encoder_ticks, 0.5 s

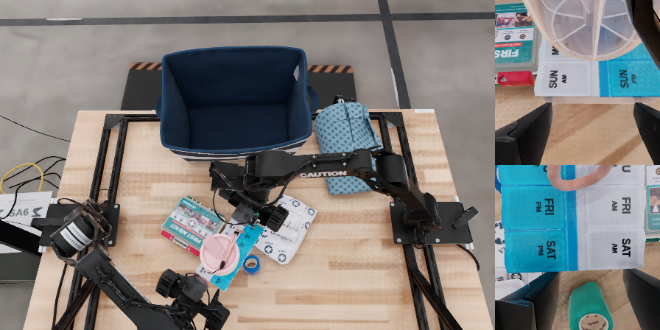R joints -2 126 113 -66 -10 -59, -4 16 112, -17 20 -97, 55 83 7, 44. L joints -45 123 97 -76 -40 -106, -181 122 103, 58 -34 -74, -54 -84 -4, 58. Camera -286 7 1015, 43 1 -90, 0 -100 -1
2020,3486,3338,1302,1935,1378,44,1533,3448,3147,1181,1589,841,58

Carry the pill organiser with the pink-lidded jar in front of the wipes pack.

2063,3402,3209,1384,1937,1478,44,1531,3441,3142,1224,1564,906,58
